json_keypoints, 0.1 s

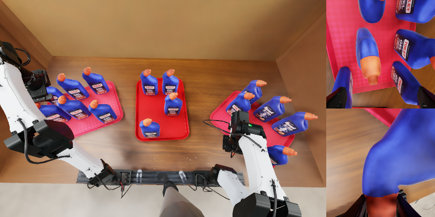R 129 -335 100, -9 -29 -95, -22 -93 30, 29. L 319 477 280, 20 13 -97, 90 37 23, 72. Camera 5 6 811, 42 -1 -91, 1 -100 1
{"right": {"points": [139.8, -300.0, 214.0, 133.8, -312.2, 92.3, 123.3, -357.5, 107.2]}, "left": {"points": [295.8, 462.1, 396.4, 360.5, 494.4, 290.3, 278.3, 460.2, 269.2]}}

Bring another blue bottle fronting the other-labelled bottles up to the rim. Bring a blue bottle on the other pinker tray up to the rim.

{"right": {"points": [136.8, -291.1, 192.1, 125.5, -319.9, 75.7, 121.8, -338.6, 82.4]}, "left": {"points": [295.8, 461.9, 396.6, 361.0, 494.5, 290.7, 278.0, 460.0, 269.3]}}
